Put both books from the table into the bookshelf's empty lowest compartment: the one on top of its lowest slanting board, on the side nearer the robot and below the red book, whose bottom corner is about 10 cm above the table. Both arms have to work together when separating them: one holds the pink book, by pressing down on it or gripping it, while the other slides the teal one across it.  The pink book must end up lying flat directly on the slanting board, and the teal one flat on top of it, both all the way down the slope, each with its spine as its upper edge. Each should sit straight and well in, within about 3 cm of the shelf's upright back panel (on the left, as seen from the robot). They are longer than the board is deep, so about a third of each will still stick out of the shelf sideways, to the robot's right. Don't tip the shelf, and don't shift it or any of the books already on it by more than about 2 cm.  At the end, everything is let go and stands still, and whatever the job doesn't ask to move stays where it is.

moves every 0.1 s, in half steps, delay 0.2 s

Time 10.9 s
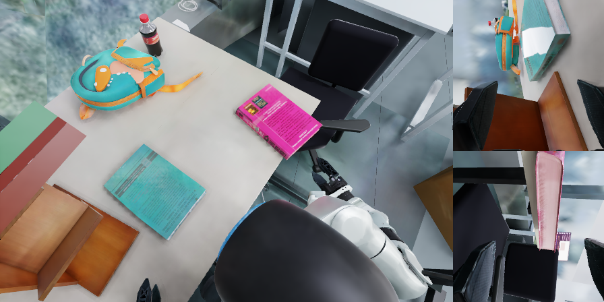C565 R569669316459523588491403521069e583626244 L460651241493524597501597476067e489620171

R503500497
hold
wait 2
R489500529507502502493
R477502557513502505493
R470504577517502506491
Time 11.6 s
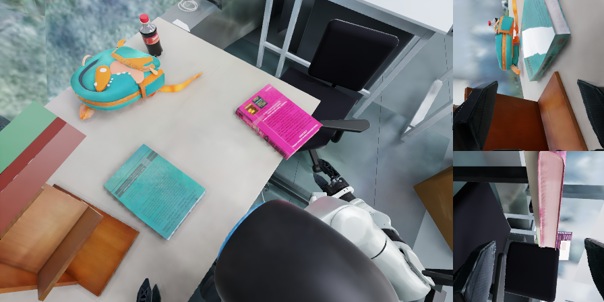C565 R570669316459524588490403522067e583626245 L460651241493524597501597476067e489620171

R474504575517502506494
R480504567514504506494
R482502557514504506500
R485500549514502506500
R483498543513500505500
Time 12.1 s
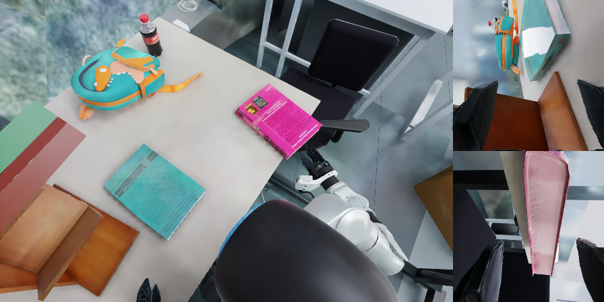C565 R563670331458511590496401510056e581635254 L460651241493524597501597476067e489620171

R489500526507500502460
R494500511504500499460
R494498505503500500460
R494504503500500500474
R494504503500498500474
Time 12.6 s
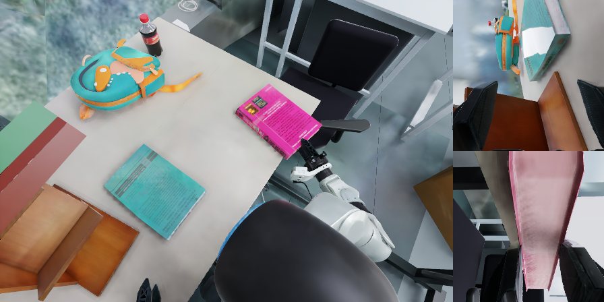C565 R561669337459503591499400503027e580638260 L460651241493524597501597476067e489620171

R493504501499498499474
R504502496499492499490
R517500489499486499490
R528502483499482501490
R532502479499482501490
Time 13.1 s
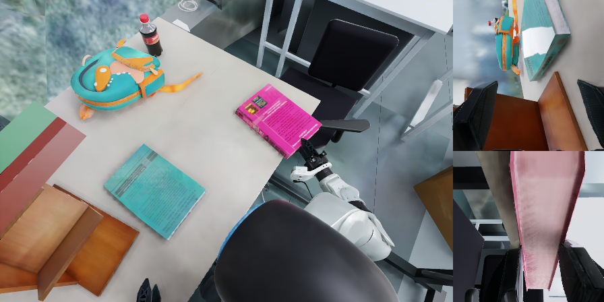C565 R562670337457503590498400503027e580638261 L460651241493524597501597476067e489620171

R531502477499480501490
R531500477499480501490
R523500484499488501524
R512500492499496501524
R503500497501500501518
